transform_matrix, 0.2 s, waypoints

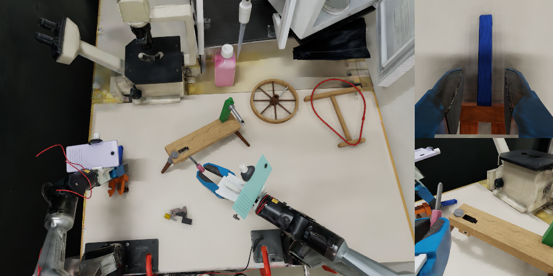R 218 -14 187, 61 76 -25, 78 -63 -1, 12. L 284 288 28, 44 -9 -89, 2 -99 11, 47. Camera 46 -24 984, 32 -1 -95, -7 -100 -1
right matrix: 0.161 0.778 0.608 0.218 0.185 -0.629 0.755 -0.014 0.969 -0.009 -0.245 0.187; gripper: 0.012
left matrix: 0.899 0.019 0.439 0.284 0.063 -0.994 -0.087 0.288 0.434 0.106 -0.894 0.028; gripper: 0.047

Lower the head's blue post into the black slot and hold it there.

right matrix: 0.161 0.777 0.608 0.218 0.184 -0.629 0.755 -0.014 0.970 -0.010 -0.245 0.187; gripper: 0.000
left matrix: 0.898 0.019 0.440 0.284 0.063 -0.994 -0.086 0.288 0.436 0.105 -0.894 0.028; gripper: 0.042
